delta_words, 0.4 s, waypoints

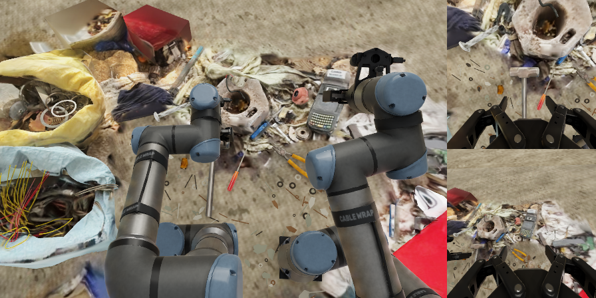R 306 791 461, 3 88 48, 100 0 -7, 88. L -67 1065 454, 0 100 1, 100 0 -6, 88. Camera 1211, -2 93 38, 100 2 0

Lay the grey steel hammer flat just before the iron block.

L up 11 near 1 tipaway 0
